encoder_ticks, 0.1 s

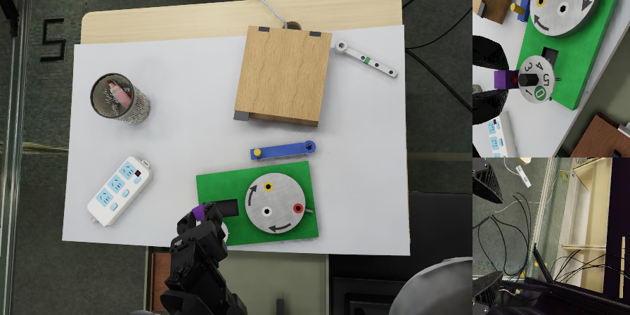R joints 8 -8 -19 -116 11 44 43, 486 -335 195, 79 22 -57, 27 -96 0, 92. L joints 93 70 10 -131 -100 26 -45, 115 416 111, 41 24 -88, -48 88 2, 26. Camera 147 216 865, 10 17 -98, 3 -99 -17
2134,1962,1832,728,2171,2552,2532,92,3107,2846,2166,555,915,2349,1537,26

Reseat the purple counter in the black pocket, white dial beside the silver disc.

2134,1962,1832,728,2171,2552,2532,92,2990,2800,2075,540,942,2372,1477,11
